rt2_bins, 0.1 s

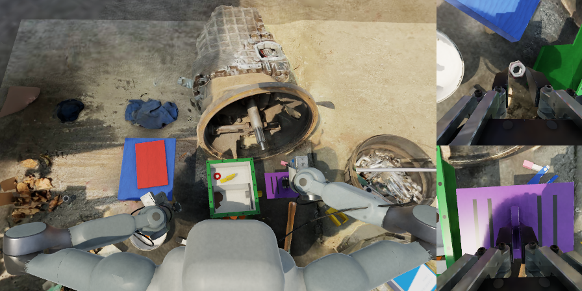R 399 -248 220, 26 5 -97, 7 -100 -4, 8. L 297 198 193, 34 -16 -93, 47 -83 31, 22. Camera 7 17 1583, 38 1 -93, 2 -100 -1

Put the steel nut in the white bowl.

0 128 128 128 128 128 128 255 125 133 127 131 131 128 255
